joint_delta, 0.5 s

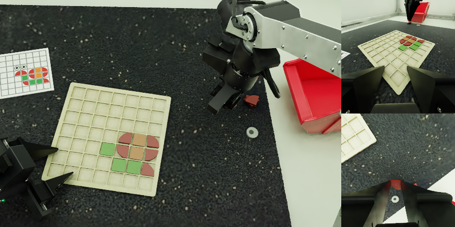R joints 16 114 78 -52 0 -32, 355 -195 48, 1 1 -100, 74 -67 0, 23. L joints -15 99 7 50 31 29, 239 133 14, 47 -66 -58, -83 -55 -5, 53. Camera 9 3 691, 44 -11 -89, -5 -99 10

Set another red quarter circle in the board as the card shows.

R630483482515502762493 L500510490456473504499
